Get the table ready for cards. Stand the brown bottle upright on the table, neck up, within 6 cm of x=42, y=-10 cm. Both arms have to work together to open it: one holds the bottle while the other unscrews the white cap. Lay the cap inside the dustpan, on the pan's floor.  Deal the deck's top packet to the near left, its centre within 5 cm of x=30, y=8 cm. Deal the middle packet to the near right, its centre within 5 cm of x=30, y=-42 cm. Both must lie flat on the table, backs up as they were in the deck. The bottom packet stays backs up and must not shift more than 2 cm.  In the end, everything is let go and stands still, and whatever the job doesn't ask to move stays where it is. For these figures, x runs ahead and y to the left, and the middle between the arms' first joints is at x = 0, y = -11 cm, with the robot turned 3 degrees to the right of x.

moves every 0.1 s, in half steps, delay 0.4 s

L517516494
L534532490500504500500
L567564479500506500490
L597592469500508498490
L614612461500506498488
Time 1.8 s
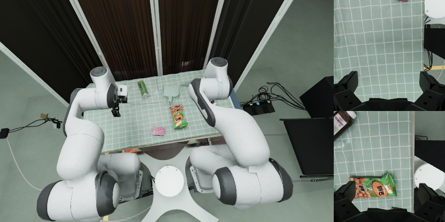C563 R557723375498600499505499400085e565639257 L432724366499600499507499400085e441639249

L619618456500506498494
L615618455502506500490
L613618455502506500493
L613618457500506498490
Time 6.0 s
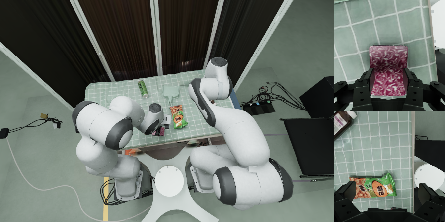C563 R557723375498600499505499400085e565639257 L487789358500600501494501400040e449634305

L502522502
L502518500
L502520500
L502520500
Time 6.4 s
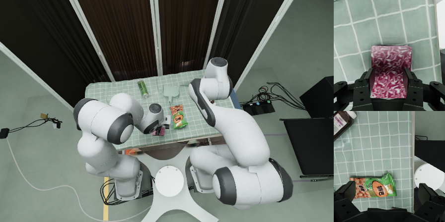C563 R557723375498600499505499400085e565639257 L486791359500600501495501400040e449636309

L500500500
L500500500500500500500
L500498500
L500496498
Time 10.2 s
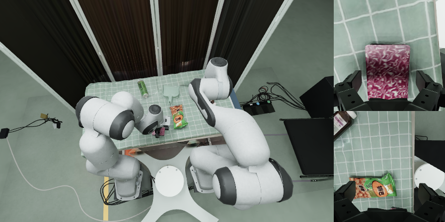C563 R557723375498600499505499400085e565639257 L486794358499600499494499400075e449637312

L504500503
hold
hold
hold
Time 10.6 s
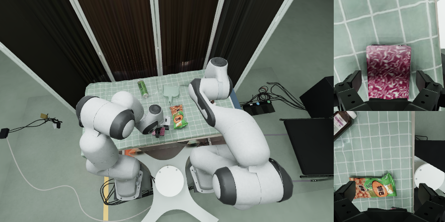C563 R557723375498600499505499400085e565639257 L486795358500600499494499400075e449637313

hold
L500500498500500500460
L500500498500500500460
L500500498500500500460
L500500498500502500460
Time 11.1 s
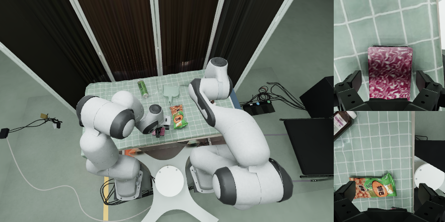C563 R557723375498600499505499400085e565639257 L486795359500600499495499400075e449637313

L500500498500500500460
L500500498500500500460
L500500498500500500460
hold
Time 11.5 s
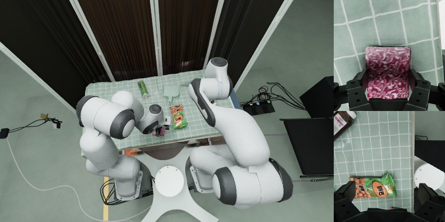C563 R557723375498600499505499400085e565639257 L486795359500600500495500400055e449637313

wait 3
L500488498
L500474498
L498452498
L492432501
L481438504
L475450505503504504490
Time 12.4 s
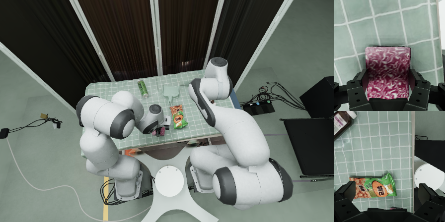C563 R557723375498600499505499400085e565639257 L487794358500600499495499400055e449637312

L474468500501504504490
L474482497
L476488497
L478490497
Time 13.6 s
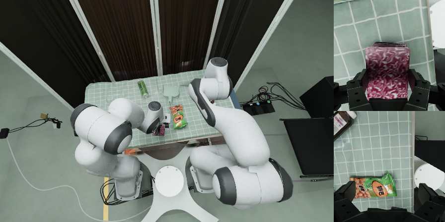C563 R557723375498600499505499400085e565639257 L486786358500600499495499400055e449633300

hold
hold
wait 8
L501500504
L503500504
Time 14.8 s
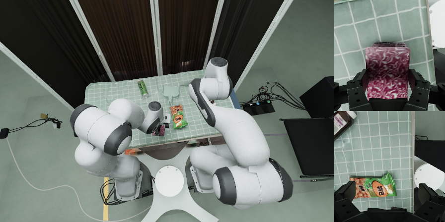C563 R557723375498600499505499400085e565639257 L486786358500600499494499400055e449633300

L503498504
L483490506502506498490
L463482507502510498490
L416482511502530500490
L375482513502546500490
L343484511502558502490
L331486508504564503490
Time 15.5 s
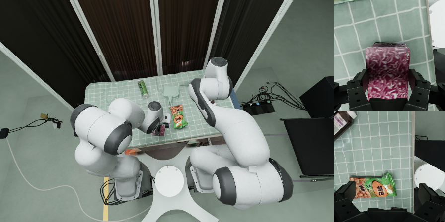C563 R557723375498600499505499400085e565639257 L486786358500600499494499400055e448633300

L336498504504566503490
L344512501504568501490
L387540499504554501490
L424566496504540503490
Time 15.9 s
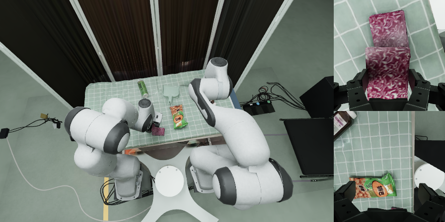C563 R557723375498600499505499400085e565639257 L470785362501600498472499404055e446633299

L467570493502526502490
L493568493500516500490
L504548497498508498490
L508526503
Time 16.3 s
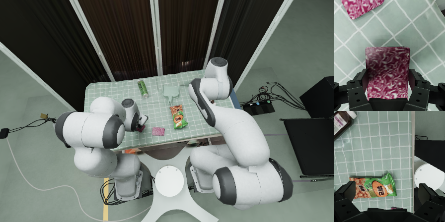C563 R557723375498600499505499400085e565639257 L448787364500600500447500416055e441633300

L507510507
L505502509
L503500504
L504500503
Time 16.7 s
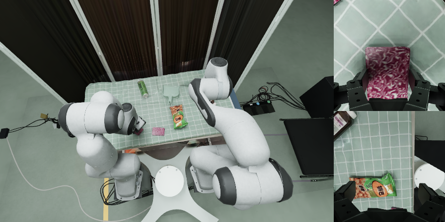C563 R557723375498600499505499400085e565639257 L445796362500600499439499421055e439636311

hold
hold
hold
hold
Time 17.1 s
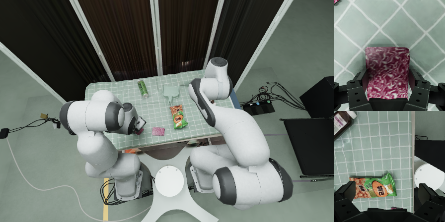C563 R557723375498600499505499400085e565639257 L446797363500600499439499421055e438636313

hold
hold
hold
R482512496 L498500498500500500519
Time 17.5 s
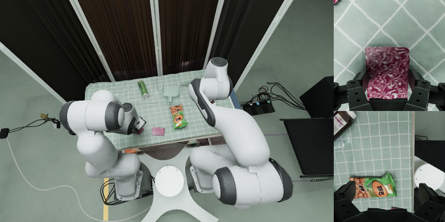C563 R557723375498600499505499400085e565639257 L446797363500600499439500421055e438636314

R465526489 L498500498500500500519
R430550480500504500493 L498500498500500500519
R399574470500506500493 L500500498500500500512
R378590463500506500489 L500476498
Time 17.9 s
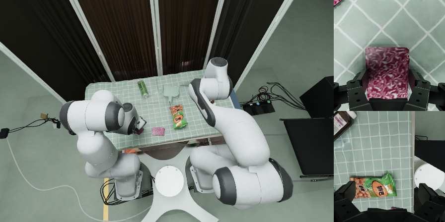C563 R557723375498600499505499400085e565639257 L446797363500600500439500421055e438636314

R372598459500506498495 L500452498
R374598459502508500491 L494406499
R378596459502508500495 L486364500
R380596460502508500490 L471332506502506502500
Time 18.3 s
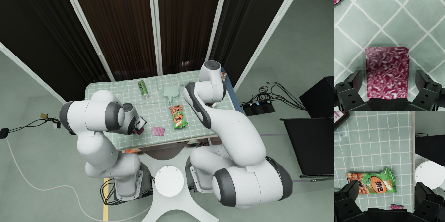C563 R549728373499600499504499400078e564639257 L446797363501600500439500421074e438636313

R382594460500508500495 L460316509504510503500
R380596460500508500490 L448318513504512501500
R380596462498510500495 L437328516504512499500
R380600462498510500491 L429340521503512496492
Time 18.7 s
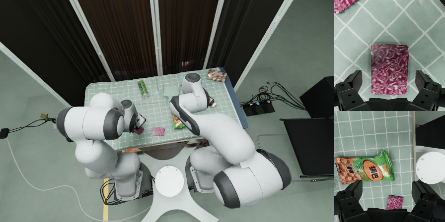C563 R530741368499600500503500400068e564638260 L446788364501600498440499420074e440633302

R380602464498510502500 L426348522501514496492
R385610468498508502490 L437372520499514496493
R386616475496508501495 L449394515497514496500
R397628486494508501490 L473434506497512496500
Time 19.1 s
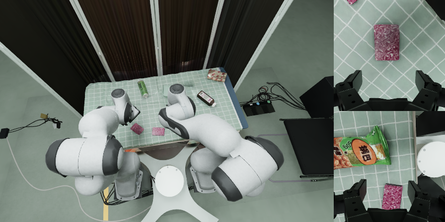C563 R513753363500600501500501400057e561635269 L438764368498600500438499422072e443632275

R408638496494506501495 L492462497497510496500
R427628506494506503492 L503482492497508496500
R440614508491506505500 L508490489497508496500
R457578506491506505500 L508490489497508496500
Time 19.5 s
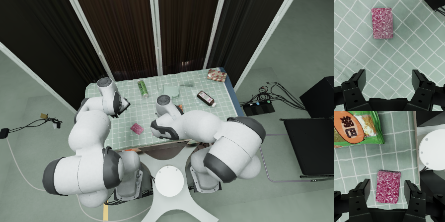C563 R498768358501600503497503400048e554632285 L427747373498600501435500424064e444633265

R471546506493504505500 L508490489497508496500
R483520508496504503500 L507488493497506496500
R489506509 L508488497
R495502507 L510490499
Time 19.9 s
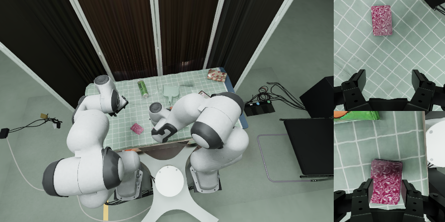C563 R489784357502600503497503400040e546634309 L426745373498600501435500424064e443633264

R497502506 L510496501
R499504504 L508500499
R500504502 L506502501
L504502501
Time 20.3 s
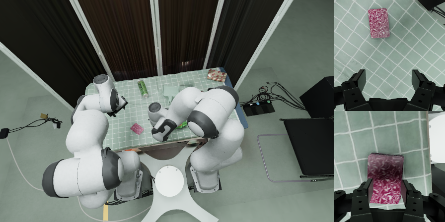C563 R486788358500600500496500400040e545636317 L426744372499600499433499426064e443634264

L504502501
hold
hold
hold
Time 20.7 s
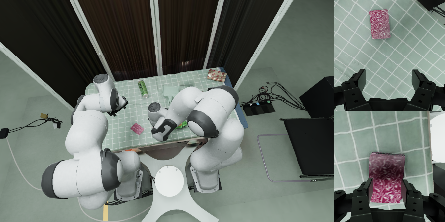C563 R486788358500600500495500400040e545637318 L427743372500600499432499427064e443634263

hold
hold
R500504502
R499510504
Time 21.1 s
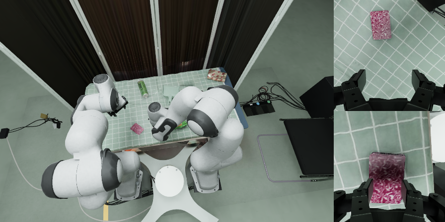C563 R486788358500600500495500400040e545637318 L427743372500600500432500426064e443634263

R499512504
R498516502
R496518499500502500500
R494516499
R494518497
R493518495
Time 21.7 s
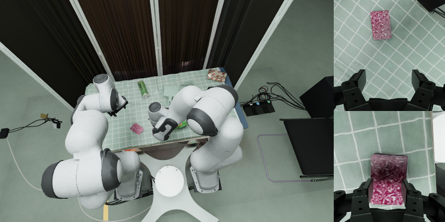C563 R487789359500600500495500400040e545637320 L427743372500600500432500426064e443634263

R493514495
R493516495
R492516497
R492514497
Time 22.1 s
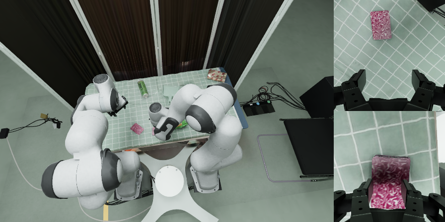C563 R487792360500600500494500400040e544638323 L427743372500600500432500426064e443634263

R492516497
R493518495
R493516495
R500500500
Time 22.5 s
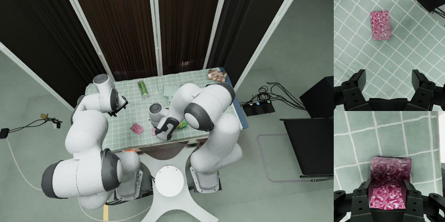C563 R487794360500600500494500400040e543640325 L427743372500600499432500426064e443634263

hold
R500498500
R500496498
R502494498
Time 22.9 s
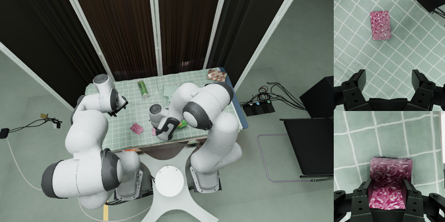C563 R487795360500600501494501400040e542640326 L427743372500600499432500426064e443634263

R502494498
R502494498500500500518
R502492498500500500518
R499494494498500500533
R497496490498502500524
R497500490498500500515
R499504490498500500506
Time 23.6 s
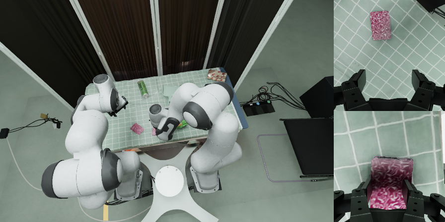C563 R487795360500600501494501400047e542640326 L427743372500600499432500426064e443634263

R499506490
R499508490
R499508490
R499506492
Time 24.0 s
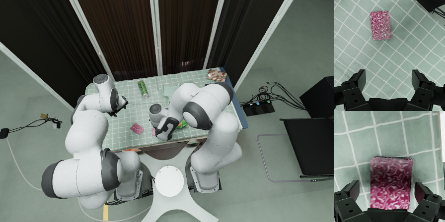C563 R487795360500600500493500400075e542640326 L427743372500600499432500426064e443634263

R499504494
R499504494
R499504494
R499504494
R499502496
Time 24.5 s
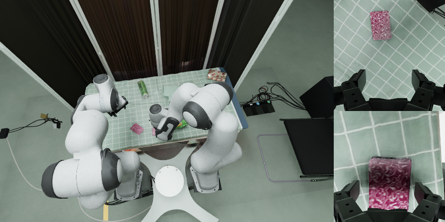C563 R487796359500600500493500400075e542641327 L427743372500600499432500426064e443634263

R499502496
hold
hold
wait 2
R500500500
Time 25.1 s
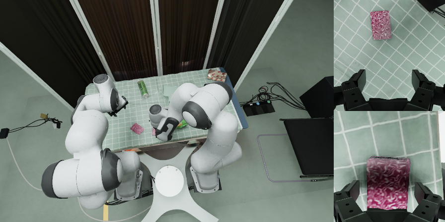C563 R487796358500600499493499400075e542641327 L427743372500600500432500426064e443634263

R498504500
hold
hold
hold
hold
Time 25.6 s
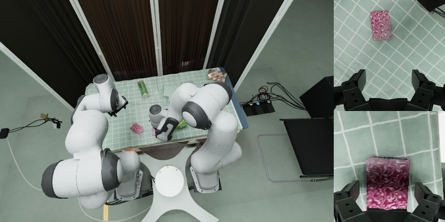C563 R487796358500600500493500400075e541641327 L427743372500600499432500426064e443634263

hold
hold
R500500502502498500460
R500500502502498500460
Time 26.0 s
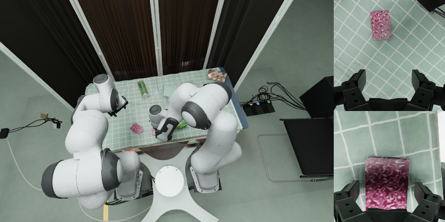C563 R486797358500600499492499400075e541641327 L427743372500600499432500426064e443634263

R500500502500498500460
R500500500500500500460
R500500500500500500460
R500500500500500500460
R500500500500500500460
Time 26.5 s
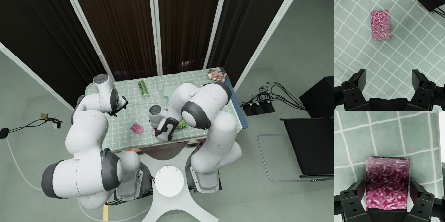C563 R486797358500600500493500400059e541641327 L427743372500600499432500426064e443634263

hold
hold
hold
hold
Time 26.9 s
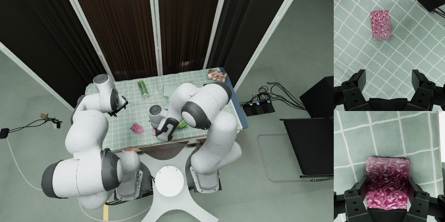C563 R486797358500600500493500400055e541641327 L427743372500600499432500426064e443634263

R500486500
R500474500
R500452500
R504432503
R512438504
R520452503503496494490
R525472497501496494490
R525484491499496494490
R523490491
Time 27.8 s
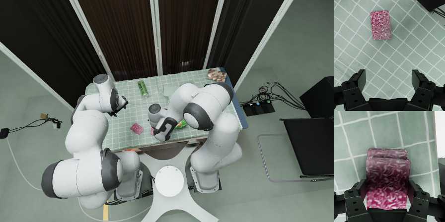C563 R484793358497600499491499400055e543640325 L427743372500600499432500426064e443634263

R521490493
R519490496
R512490500
R506494499
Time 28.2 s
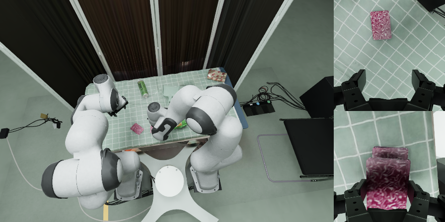C563 R484789359498600500492500400055e544638320 L427743372500600499432500426064e443634263

hold
hold
hold
R496502499
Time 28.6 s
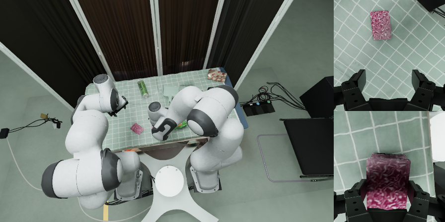C563 R486788358500600499493499400055e545637318 L427743372500600499432500426064e443634263

R496502501
R496502501
R496502501
R496502501
R496502501
R496502501
R496502501
R496502501
R496502501
R496502501
R496502501
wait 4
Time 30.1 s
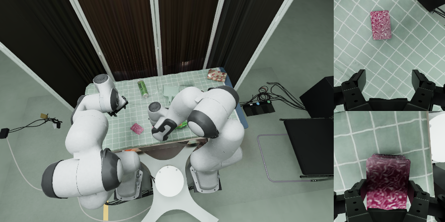C563 R487788358500600500493500400055e545636317 L427743372500600500432500426064e443634263

hold
hold
R506478501
R508456501
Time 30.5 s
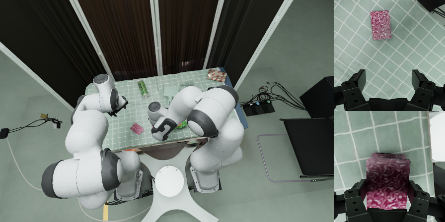C563 R486788358500600499493499400055e545636318 L427743372500600500432500426064e443634263

R545438510502476500490
R584424521504454499490
R629438532508436499490
R661458534508428497490
R679476532508426497490
R680488528506426497490
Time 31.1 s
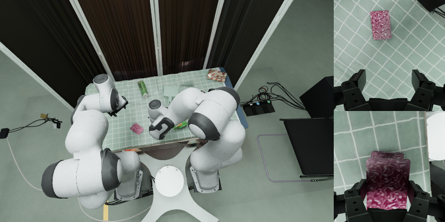C563 R486784359499600496497496400055e546635313 L427743372500600500432500426064e443634263

R674492526506426497490
R668494527506424499490
R662492526506424499490
R662492528506424499490
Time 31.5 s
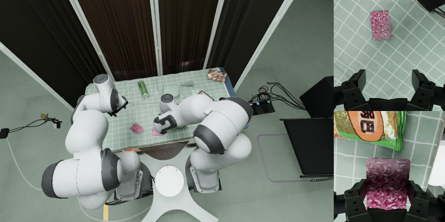C563 R505779365499600498531498405055e550632302 L427743372500600500432500426064e443634263

R660494528506424499490
R660494528506424499490
R658498527506422499490
R656502527506422499490
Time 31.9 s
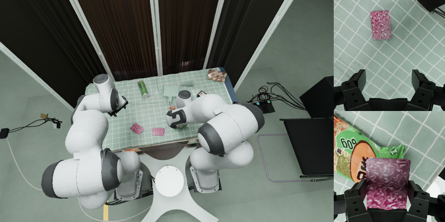C563 R528779370499600497564499423055e555631298 L427743372500600500432500426064e443634263

R628540521506434497490
R602576520504444497490
R561604512503464496490
R531618506500478498490
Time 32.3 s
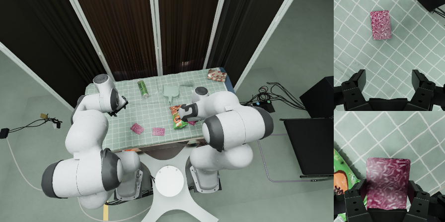C563 R551778375498600498588500452055e560631300 L427743372500600499432500426064e443634263

R513602508500488498490
R505580509500492498490
R500550512
R498524514
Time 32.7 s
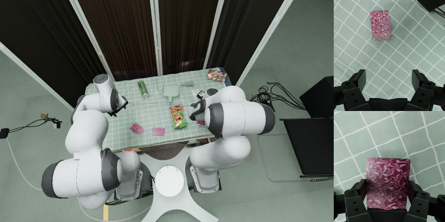C563 R566786377499600500597501474055e563633309 L427743372500600499432500426064e443634263

R496508512
R497500510
R497502508
R497502506
